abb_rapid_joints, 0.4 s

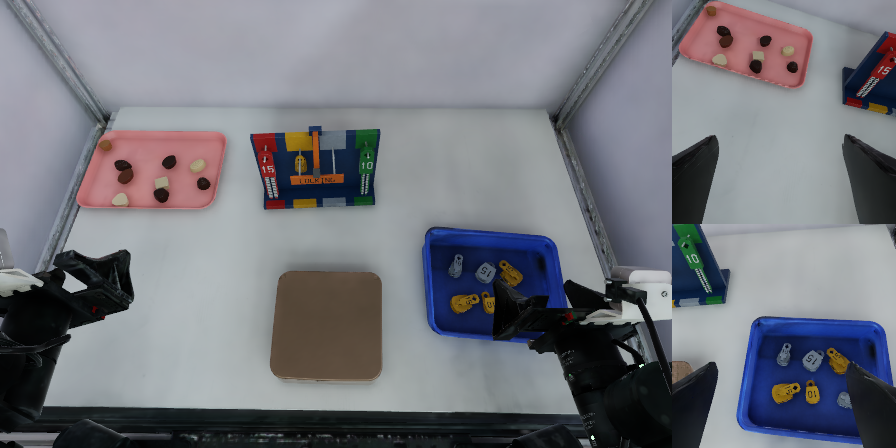R joints 16 12 29 -26 14 7, 211 -284 255, 99 4 -13, 3 -100 -8, 89. L joints -19 24 36 -25 -28 -17, 229 302 273, 97 16 -20, 20 -96 21, 90. Camera 27 -23 737, 49 1 -87, 1 -100 0
T_ROB_R: MoveAbsJ [16.2,12.0,29.4,-25.8,14.2,7.1], vmax, fine, tool0;
T_ROB_R: g_MoveTo 89.2;
T_ROB_L: MoveAbsJ [-19.5,23.8,36.2,-25.4,-27.9,-17.5], vmax, fine, tool0;
T_ROB_L: g_MoveTo 89.8;

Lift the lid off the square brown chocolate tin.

T_ROB_R: MoveAbsJ [18.5,23.5,37.7,-38.5,11.2,22.1], vmax, fine, tool0;
T_ROB_R: g_MoveTo 82.9;
T_ROB_L: MoveAbsJ [-24.0,45.7,47.9,-37.2,-30.0,-36.1], vmax, fine, tool0;
T_ROB_L: g_MoveTo 84.5;
